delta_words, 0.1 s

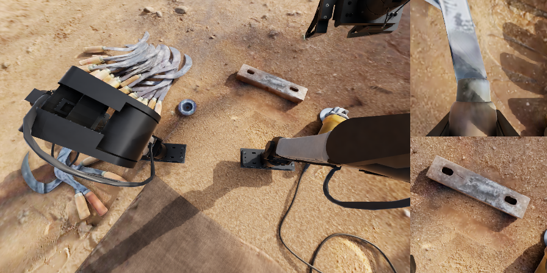R 300 245 338, 4 89 46, 100 -1 -6, 98. L -442 493 188, -40 91 13, 32 0 95, 31. Camera 601, -3 96 29, 100 4 0

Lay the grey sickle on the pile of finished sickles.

R right 0 L left 32 down 14 near 11 tipaway 2 ccw 7 tipleft 9 close 31
